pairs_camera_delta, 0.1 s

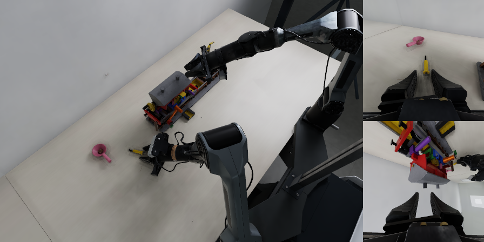R 26 -182 807, -88 30 37, 6 83 -55, 29. L -139 124 838, -87 9 49, 21 -83 52, 35. Camera 797, 0 -52 -85

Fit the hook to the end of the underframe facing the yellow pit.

R: position x=+0 y=+0 z=+0 grip=+1 | L: position x=-5 y=-4 z=+4 rotation rx=+0.8 ry=+0.7 rz=+0.2 grip=-1
